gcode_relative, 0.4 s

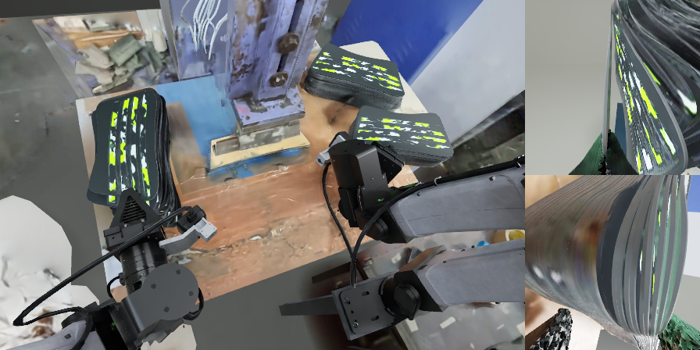R 255 -389 43, 55 -72 -42, 26 -33 91, 56. L 253 82 116, 99 8 -10, -10 2 -99, 1. Camera 60 2 574, 36 -24 -90, -28 -95 14

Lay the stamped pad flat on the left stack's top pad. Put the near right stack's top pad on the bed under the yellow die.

T1 G91 G1 X-8.3 Y1.4 Z1.0 A0.0 B0.0 C0.0 S55.8
T2 G91 G1 X-1.5 Y3.4 Z-0.6 A-0.1 B0.2 C-0.2 S13.5
